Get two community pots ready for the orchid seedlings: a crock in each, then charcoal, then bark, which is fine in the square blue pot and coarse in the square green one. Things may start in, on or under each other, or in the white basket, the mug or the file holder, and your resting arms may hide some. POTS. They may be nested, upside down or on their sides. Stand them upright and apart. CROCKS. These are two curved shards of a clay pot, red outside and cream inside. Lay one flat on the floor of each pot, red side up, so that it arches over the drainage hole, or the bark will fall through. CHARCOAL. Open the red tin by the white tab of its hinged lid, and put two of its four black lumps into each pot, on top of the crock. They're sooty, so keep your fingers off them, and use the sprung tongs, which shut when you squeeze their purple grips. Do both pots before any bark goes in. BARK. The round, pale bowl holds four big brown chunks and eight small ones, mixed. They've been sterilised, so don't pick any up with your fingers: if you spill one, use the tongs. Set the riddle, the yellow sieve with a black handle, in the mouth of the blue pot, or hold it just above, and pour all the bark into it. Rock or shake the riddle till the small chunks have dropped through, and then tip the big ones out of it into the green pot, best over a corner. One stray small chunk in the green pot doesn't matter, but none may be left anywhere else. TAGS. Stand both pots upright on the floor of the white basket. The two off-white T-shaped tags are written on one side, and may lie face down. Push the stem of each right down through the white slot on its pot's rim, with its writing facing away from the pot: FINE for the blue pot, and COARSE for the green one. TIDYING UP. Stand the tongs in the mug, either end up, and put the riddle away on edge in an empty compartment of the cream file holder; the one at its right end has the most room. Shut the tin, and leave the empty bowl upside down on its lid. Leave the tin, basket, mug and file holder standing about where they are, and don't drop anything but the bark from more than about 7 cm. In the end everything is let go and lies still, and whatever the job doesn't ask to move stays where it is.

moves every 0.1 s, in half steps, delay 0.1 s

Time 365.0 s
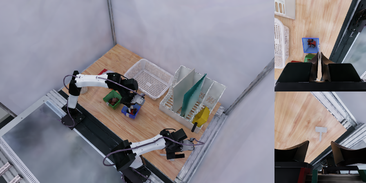C557 R553785325539592499498500400083 L488757388541589479458498409004

R511526498501510502500 L480540516512502521497
R505528497501508502500 L485536513510500518497
R498534494499508506500 L485538513507500517497
R494534492499508506500 L485538510507500517498
R494534492499508506500 L487534509506500515497
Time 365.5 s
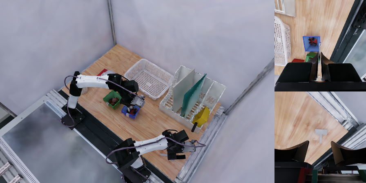C557 R555788326540592499495501400083 L487759390537591483456501410004

R496534491499508506500 L489526505503500512497
R496528491499508506500 L492512503502500506497
R494522492499506506500 L496502501
R493516493499506506500
R490514492499506506500
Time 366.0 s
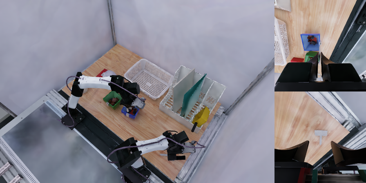C557 R556791325540592499494501400083 L485762391532594485456501410004

R490516492497506507500
R490516492497506507500
R490514492497506507500
R493508493
R496502493
